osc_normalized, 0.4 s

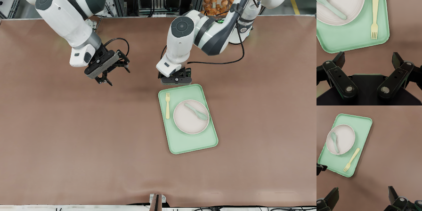R 480 -147 307, 17 37 -92, 53 -82 -23, 86. L 433 86 190, 0 -1 -100, -1 -100 1, 86. Camera 828 27 937, -34 -2 -94, 0 100 -2

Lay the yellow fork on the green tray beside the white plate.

[0.000, 0.000, 0.000, 0.000, 0.000, 0.000, -1.00, 0.001, -0.003, 0.001, 0.000, 0.000, 0.000, -1.00]
